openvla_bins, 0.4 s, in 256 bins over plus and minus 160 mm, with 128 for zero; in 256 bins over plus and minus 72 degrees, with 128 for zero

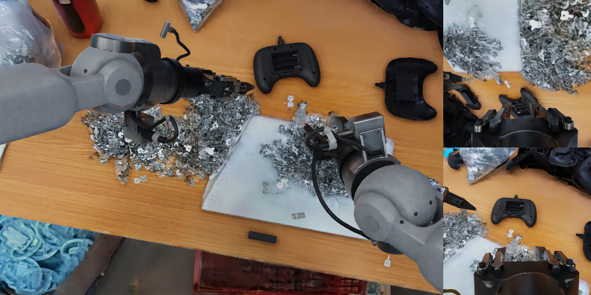R 166 -42 1019, -17 -38 91, 96 -26 7, 46. L 36 -108 1043, 65 -5 76, -74 -29 61, 31. Camera 1038, 0 -30 -95

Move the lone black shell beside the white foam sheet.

122 163 116 129 129 133 116 128 128 128 101 131 96 128
